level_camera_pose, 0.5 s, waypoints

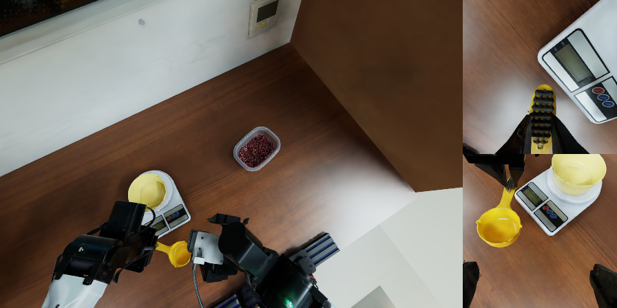R -63 547 -55, -68 71 16, 20 -3 98, 89. L -234 626 -72, 0 100 -5, 19 5 98, 19. Camera 726, 0 95 30, 100 0 0
R484637236432571516520497598089 L442657232500600495519505598019

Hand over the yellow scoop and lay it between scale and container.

R482636233433574507511500599088 L447652236500600500511500599006
